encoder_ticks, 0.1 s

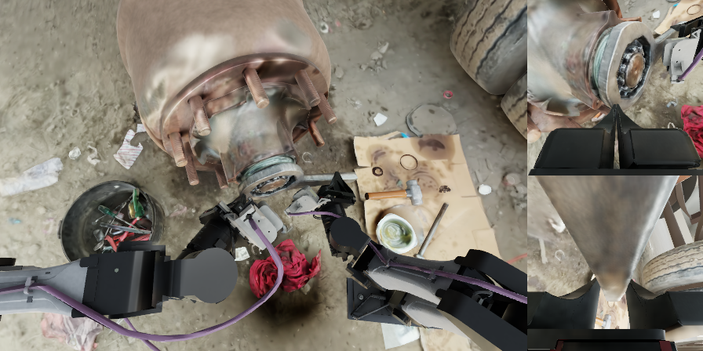R joints 55 88 12 64 40 -46, 282 -132 421, 96 25 -16, 27 -54 80, 33. L joints -80 59 56 -32 -49 4, 172 72 583, 83 -41 -37, -55 -68 -48, 0. Camera 58 -1 1042, 33 7 -94, 9 -99 -4
2673,3052,2188,2776,2502,1523,33,1136,2720,2687,1686,1492,2088,0

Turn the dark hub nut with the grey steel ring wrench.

2687,3088,2190,2808,2495,1572,0,1168,2709,2689,1691,1518,2114,0
